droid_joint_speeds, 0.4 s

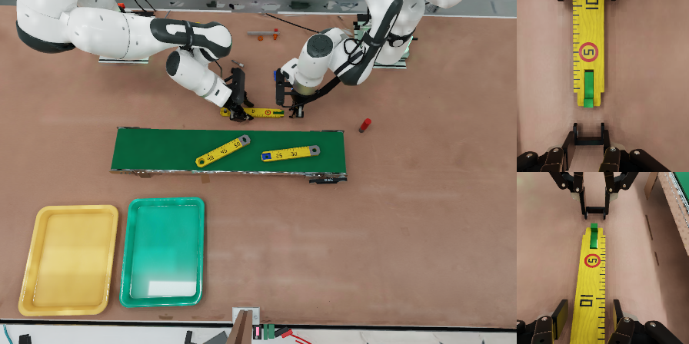R joints -1 55 60 -136 37 205 -95, 287 -6 15, 1 65 -76, 100 -1 0, 53. L joints -43 15 -8 -146 -2 165 42, 289 158 21, 0 -8 -100, -100 1 0, 34. Camera 865 19 1036, -32 1 -95, -1 100 1

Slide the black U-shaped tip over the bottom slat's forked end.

[0.00, 0.00, 0.00, 0.00, 0.00, 0.00, 0.00, 0.41, 0.00, 0.00, 0.00, 0.00, 0.00, 0.00, 0.00, 1.00]
